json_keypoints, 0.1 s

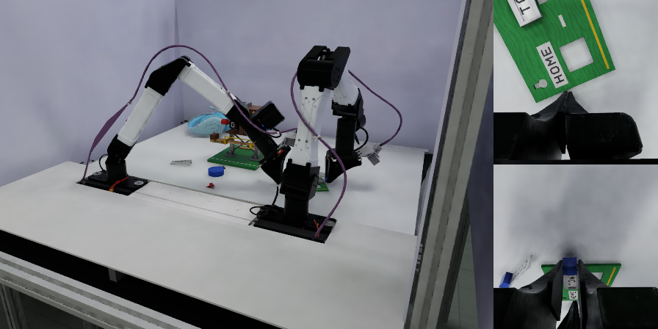R 295 -319 18, 0 0 -100, -88 -47 0, 16. L 215 -176 18, 7 -66 -75, -100 -10 -1, 0. Camera -878 -591 513, 84 41 -36, 44 -90 0
{"right": {"points": [294.1, -319.1, 137.8, 310.3, -310.8, 17.8, 278.8, -327.8, 17.7]}, "left": {"points": [206.3, -97.3, 108.1, 205.1, -177.4, 18.2, 225.0, -175.5, 18.5]}}

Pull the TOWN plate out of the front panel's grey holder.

{"right": {"points": [291.6, -314.7, 137.7, 305.1, -307.9, 17.7, 279.2, -321.9, 17.6]}, "left": {"points": [205.5, -94.2, 121.2, 203.0, -172.2, 29.5, 222.9, -170.3, 29.6]}}
